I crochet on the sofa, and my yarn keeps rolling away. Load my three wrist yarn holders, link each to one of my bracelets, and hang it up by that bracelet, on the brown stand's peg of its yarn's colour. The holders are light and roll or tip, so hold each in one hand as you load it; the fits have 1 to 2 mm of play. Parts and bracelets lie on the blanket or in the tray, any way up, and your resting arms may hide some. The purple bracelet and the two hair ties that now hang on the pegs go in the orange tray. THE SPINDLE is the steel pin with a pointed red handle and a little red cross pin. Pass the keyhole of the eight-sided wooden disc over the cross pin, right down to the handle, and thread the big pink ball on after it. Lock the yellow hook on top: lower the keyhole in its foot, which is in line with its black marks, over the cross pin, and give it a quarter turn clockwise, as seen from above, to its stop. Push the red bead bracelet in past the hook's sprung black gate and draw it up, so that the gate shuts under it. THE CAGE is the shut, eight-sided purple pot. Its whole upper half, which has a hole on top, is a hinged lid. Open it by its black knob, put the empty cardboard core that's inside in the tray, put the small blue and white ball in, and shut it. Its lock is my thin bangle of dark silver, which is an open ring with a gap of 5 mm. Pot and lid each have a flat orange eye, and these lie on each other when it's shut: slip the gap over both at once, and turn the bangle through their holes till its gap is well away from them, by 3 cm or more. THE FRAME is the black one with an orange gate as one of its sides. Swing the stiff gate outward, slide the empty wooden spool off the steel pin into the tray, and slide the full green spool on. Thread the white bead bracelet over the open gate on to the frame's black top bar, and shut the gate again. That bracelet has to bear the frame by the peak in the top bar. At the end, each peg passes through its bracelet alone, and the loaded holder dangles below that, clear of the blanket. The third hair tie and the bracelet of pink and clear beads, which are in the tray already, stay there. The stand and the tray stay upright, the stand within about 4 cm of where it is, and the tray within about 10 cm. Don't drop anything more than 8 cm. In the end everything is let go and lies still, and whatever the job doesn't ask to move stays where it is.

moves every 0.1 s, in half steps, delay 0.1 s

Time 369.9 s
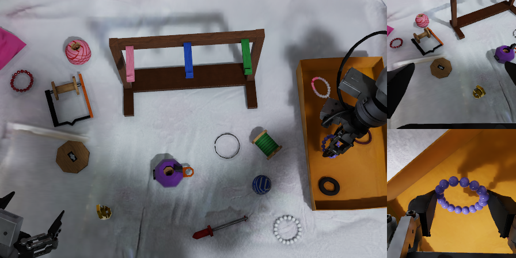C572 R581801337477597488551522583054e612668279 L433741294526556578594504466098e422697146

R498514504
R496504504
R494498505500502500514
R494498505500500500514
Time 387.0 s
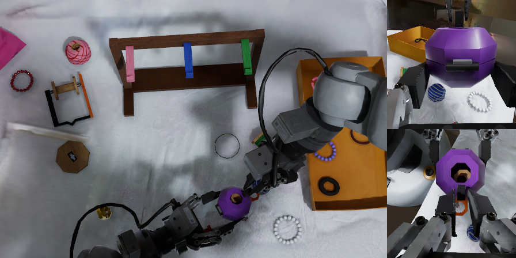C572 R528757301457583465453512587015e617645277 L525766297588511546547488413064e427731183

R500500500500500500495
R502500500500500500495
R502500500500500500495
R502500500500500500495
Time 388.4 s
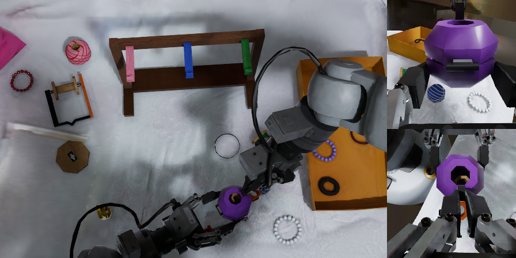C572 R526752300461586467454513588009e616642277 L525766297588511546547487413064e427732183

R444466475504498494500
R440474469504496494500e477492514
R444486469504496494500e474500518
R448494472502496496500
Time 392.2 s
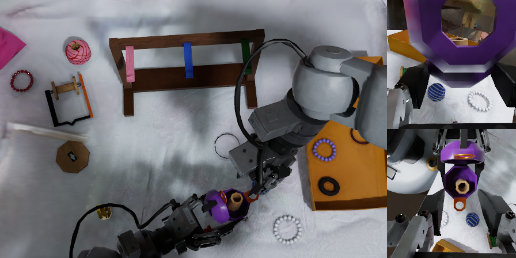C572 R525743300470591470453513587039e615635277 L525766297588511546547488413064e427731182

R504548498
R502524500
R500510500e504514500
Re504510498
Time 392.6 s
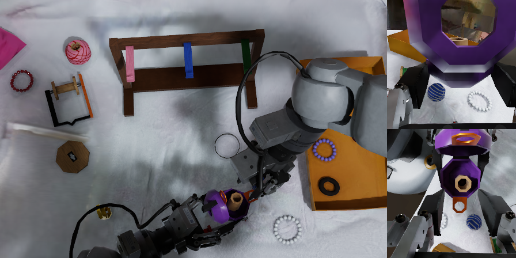C572 R526751300469590470453513587039e615640278 L525766297588511546547488413064e427731182

hold
hold
hold
R498520500498502504500
R496536500497502506500
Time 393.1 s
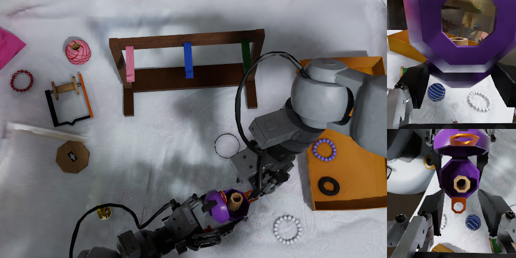C572 R526751300468590470453512587039e615641278 L525766297588511546547488413064e427731182

R500536498
R496528496
R492524495
R491522491
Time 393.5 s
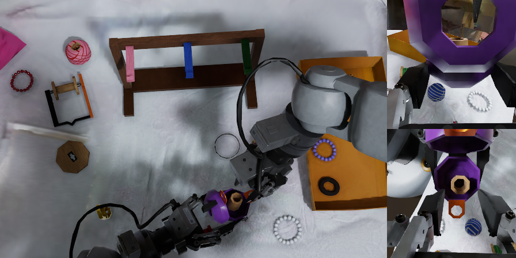C572 R525757300466589470454512588039e615645279 L525766297588511546547488413064e427731182

R496514496e502516500
R496512496e502514500
R494510496
R494512496
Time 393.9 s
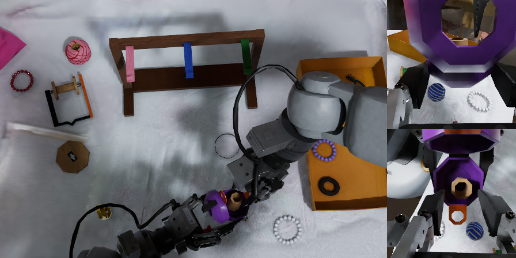C572 R524760299466589469453512588039e615648279 L525766297588511546547488413064e427731182

R492514495
R492514495
R496510498500500502460
R500504498500500502460
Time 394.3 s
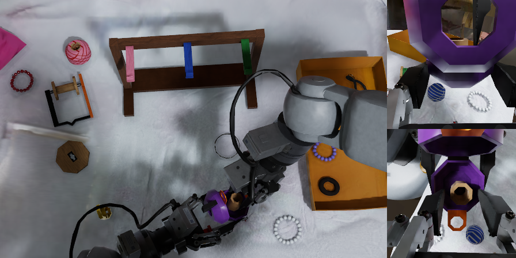C572 R523762298466589469453512588034e614649280 L525766297588511546547488413064e427731182

R502502500500500500472
R500502500500500500477
R500502500500500500477
R500502500500500500477
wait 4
R505472506
R511444513
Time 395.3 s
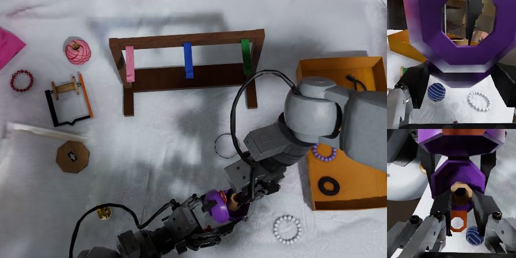C572 R523762298466589469453512588023e615649279 L525767297588512546547487413064e427731182

R526432520502508498490
R539438519502514498490
R571472516502526496490
R595502516505536492490e576510428
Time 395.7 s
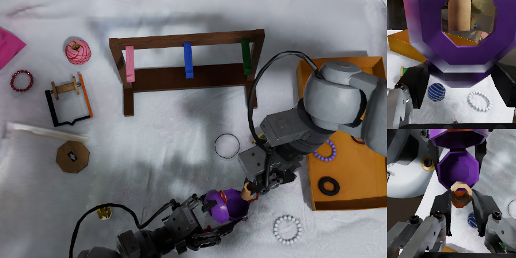C572 R530752302465590473461512591023e621644274 L525766297588511546547487413064e427731182

R607530511503538492490e577526422
R599538510504536494490
R601544513505538492490
R603548511503538492490
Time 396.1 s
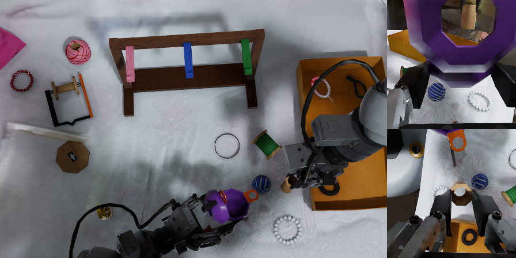C572 R549757306464592485484510598023e633646261 L525766297588511546547488413064e427731182

R601550513503538492490
R603552515503538492490
R603552515503540492490e531530440
R605552515505540492490e527532444
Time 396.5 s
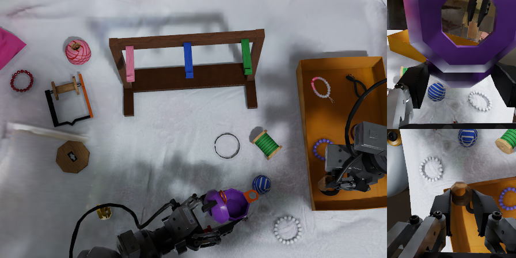C572 R573768310468595498516507598023e641650248 L525766297588511546547488413064e427731182

R605550519504538494490
R605548519504538494490
R605548521505538492490
R601548517503538492490
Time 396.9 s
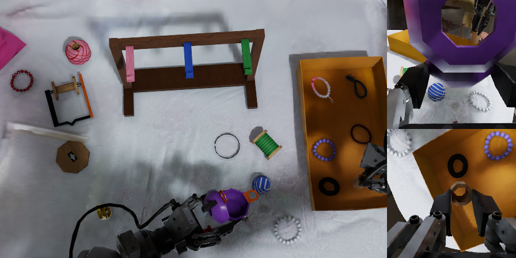C572 R594779313474596509542503591023e645655239 L525766297588511546547488413064e427731182

R561556511503524494490
R528564504502510498490
R502560500
R504554498
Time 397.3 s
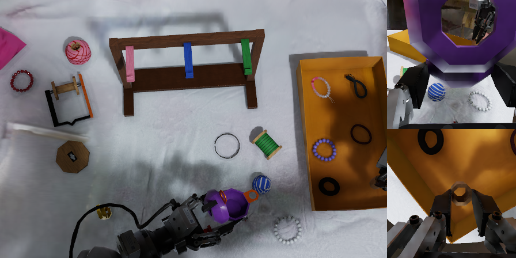C572 R605790315478597515554500584023e645659239 L525766297588511546547488413064e427731182

R502540500
R500532498
R500516502
R498504500
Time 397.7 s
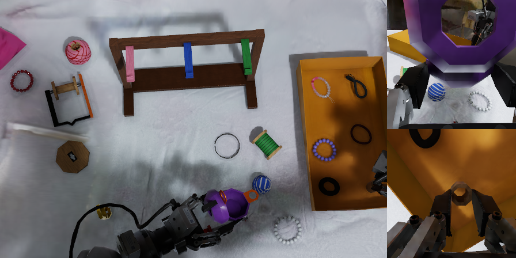C572 R605798315478597514555500584023e643662243 L525766297588511546547488413064e427731182

R498498502500500500514
R496498502500500500514
R496498502500500500512
R496496502
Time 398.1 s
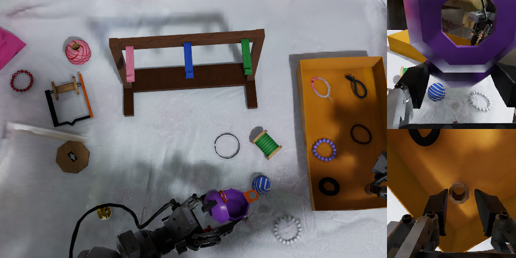C572 R606799315479597514555500584033e643663243 L525766297588511546547488413064e427731182

R496496502e503506494
R496496504e503508494
R494498501
R496498502
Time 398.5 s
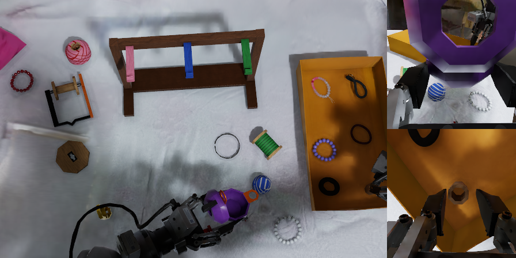C572 R605799315479597514555500584035e643663243 L525766297588511546547488413064e427731182

hold
R498496502
R498496502
R498496502
R498496502
R498496502
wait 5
R500472500 L500472500
R500444500 L500444500
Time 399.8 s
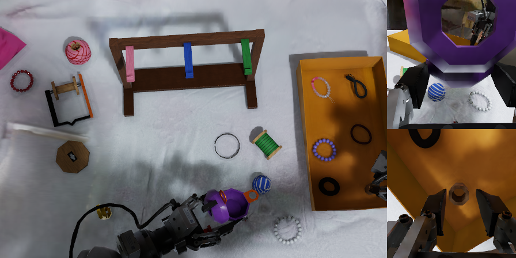C572 R605798315479597514555500584035e644663242 L525766297588512546547487413064e427731182

R490416505502498502530 L500434502
R480404504502498502530 L500442500
R435438505502492500522 L498456498
R396478501500488500506 L498466498
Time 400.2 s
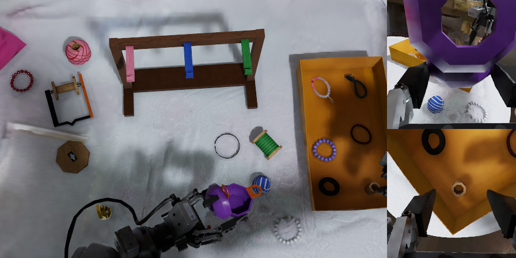C572 R603783315479597514554500584062e646658237 L525755297588511546547487413064e426730181

R372500493498484502500 L498484500
R378504496500484502500 L498496500
R378508496500484502500
R378510496500484502500
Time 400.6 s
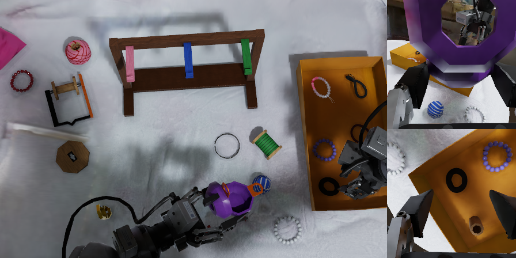C572 R581782316478597512546500589065e642659245 L525751297588511546547488412064e425730180

R382512496500484502500
R388514495500486500500
R402522494500488500500
R414528495498488502500
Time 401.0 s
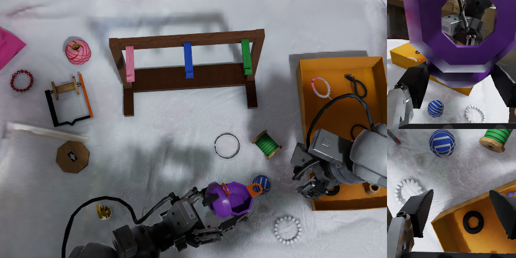C572 R558784315476597510536499593065e635664257 L525751297588511546547488413064e425729180

R440528497498492500500
R458522502500496500500e464496545
R478514500e478486528
R498506500
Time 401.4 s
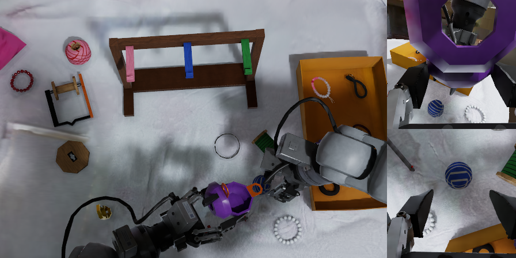C572 R545788314475596508531501595065e628666266 L525751297588511546547488413064e425729180

R506504501
hold
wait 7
R492524501
R486544503
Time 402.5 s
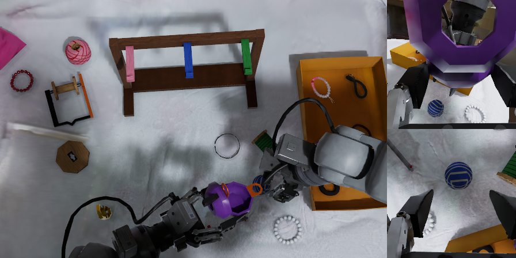C572 R546789315475597508531500595065e627666267 L525751297588511546547488413064e425729180

R484550499
R492528499e474494526
R494524499e474484528
R500524504
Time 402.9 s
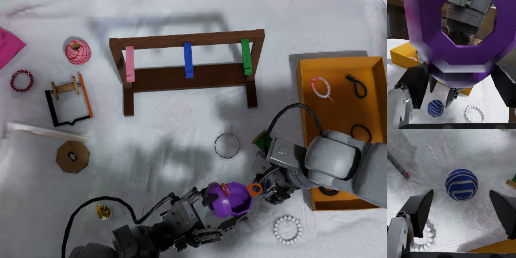C572 R543796315474596508532501595065e623668271 L525751297588511546547488413064e425729180

R500526500
R496522500
R494518499e478492520
R496512498e478482522
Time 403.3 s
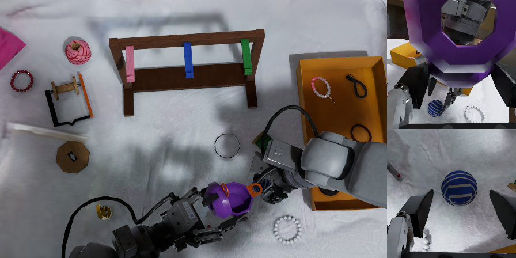C572 R542801316475596508532500595065e619668274 L525751297588511546547488413064e425729180

R502510502
R502514502
R498516500
R498514498e481492516
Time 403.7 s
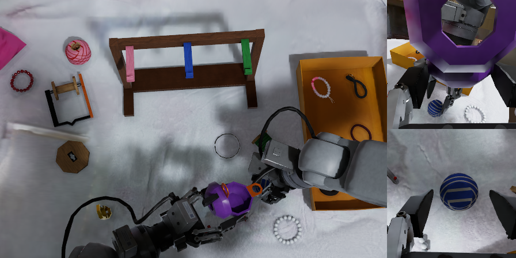C572 R541803316475597508532500595065e616667277 L525751297588511546547488413064e425729180

R498508498500498500460e485488515
R502500502500498498460
R502500500500500498460
R500500498500500500460
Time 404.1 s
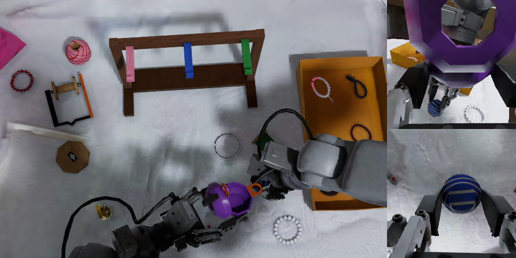C572 R541804316475597508531500595043e614666278 L525751297588511546547488413064e425729180

R498500498500500500460
R498500498500500500460
R498500498
R496500496
R496500496
R496500496
R496500496
R496500496
hold
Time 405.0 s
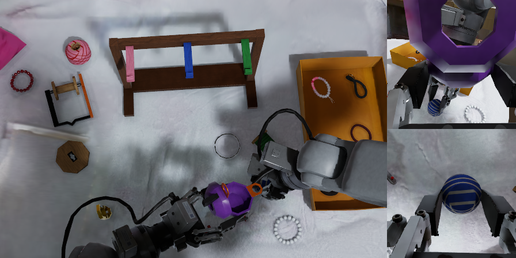C572 R541804316476597508532500595043e614666278 L525751297588511546547488413064e425729180

hold
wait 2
R502484500
R502468500500498500490
R504448502
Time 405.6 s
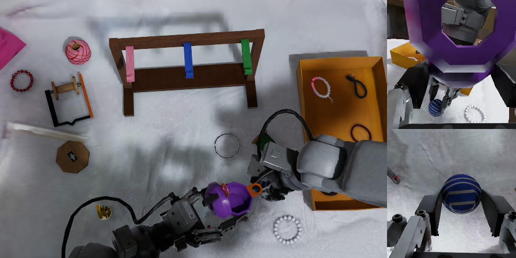C572 R541803315476597508531500595043e615664278 L525751297588511546547488413064e425729180

R504440502498498502490
R520418498496490506490e521424488
R538398497493482509490e532406477
R552388498493480509490
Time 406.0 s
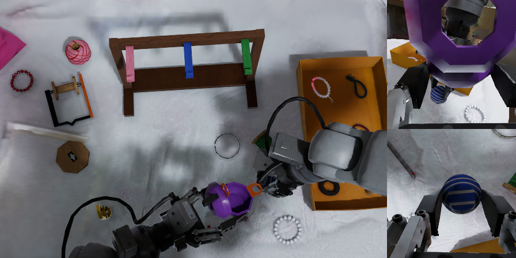C572 R543789314472596504526504596043e619654276 L525751297588511546547488413064e425729180

R549388496491480509490
R539386489491480511490
R537384489493480511490
R524386480491480509490
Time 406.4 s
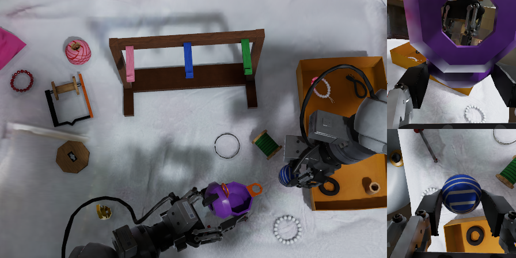C572 R552766312465593492511513599043e626639267 L525751297588511546547488413064e425729180

R510386473491480509490e530470452
R477398464493478511490e521484468
R447410461493480513490
R417436463491478511490
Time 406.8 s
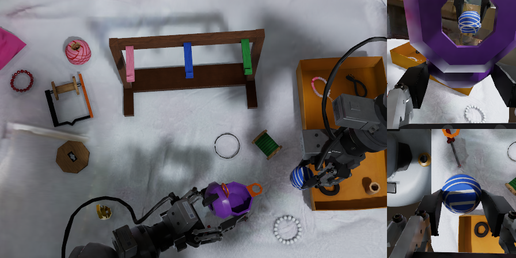C572 R553747306460590482497519598043e631632260 L525751297588511546547488413064e425729180

R404462472491480509490
R405484480491482509490e462520551
R414492491493484509490e462530549
R434498498495488508490
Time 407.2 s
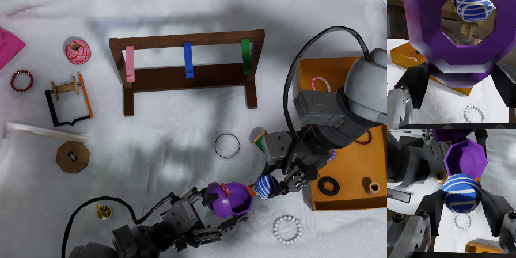C572 R533737299457585469481525595043e624632268 L525751297588511546547488413064e425729180

R448496502496490506490
R476500502
R492500503
hold
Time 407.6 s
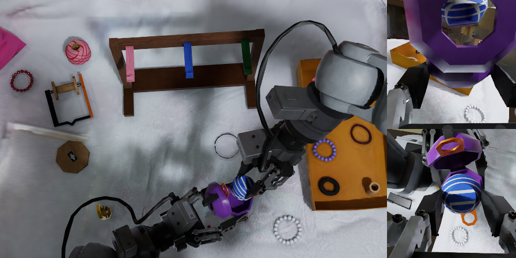C572 R524737299456582464474527593043e619635274 L525751297588511546547488413064e425729180

hold
R496518498
R491534491
R491534489
R495530492
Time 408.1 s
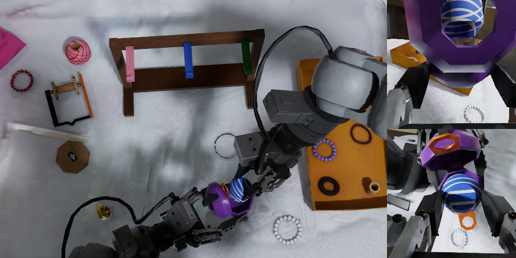C572 R523741298456582465475527593043e618636275 L525751297588511546547488413064e425729180

R497526494
R499524494
R500516496
R500514498
